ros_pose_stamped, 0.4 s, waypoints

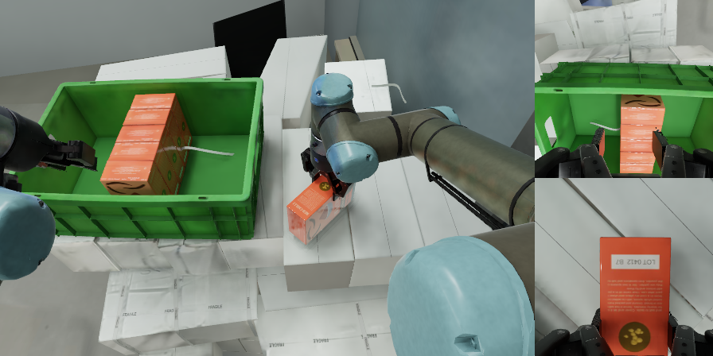R 528 -37 118, 0 0 -100, -66 -75 0, 59. L 373 395 414, 44 -1 -90, -1 100 -2, 52. Camera 5 -5 874, 59 12 -80, 8 -99 -10
right_pose: {position: {x: 0.5277, y: -0.0369, z: 0.1181}, orientation: {x: 0.935, y: -0.354, z: -0.002, w: 0.000}}
right_gripper: {position: 0.0593}
left_pose: {position: {x: 0.3732, y: 0.3950, z: 0.4139}, orientation: {x: -0.006, y: 0.974, z: -0.007, w: 0.228}}
left_gripper: {position: 0.0524}

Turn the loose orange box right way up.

right_pose: {position: {x: 0.5303, y: -0.0447, z: 0.1001}, orientation: {x: 0.953, y: -0.304, z: 0.000, w: 0.001}}
right_gripper: {position: 0.0876}
left_pose: {position: {x: 0.3731, y: 0.3952, z: 0.4148}, orientation: {x: -0.006, y: 0.974, z: -0.008, w: 0.228}}
left_gripper: {position: 0.0527}
